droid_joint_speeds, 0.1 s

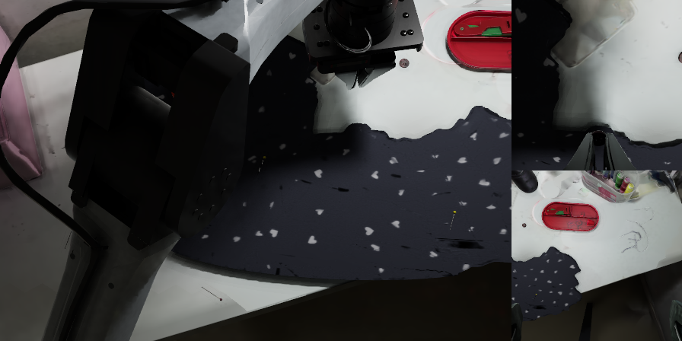R joints -12 77 99 -84 -6 -12, 279 -271 312, 47 1 -88, 3 -100 0, 98. L joints -35 136 122 -80 0 -44, 365 -24 62, -6 4 -100, 16 -99 -5, 9. Camera -1 3 708, 38 10 -92, 3 -100 -9

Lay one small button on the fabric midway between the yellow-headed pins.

[0.00, 0.00, 0.00, 0.00, 0.00, 0.00, 0.00, -0.18, -0.50, -0.85, 0.33, 0.01, 0.26, 0.95]
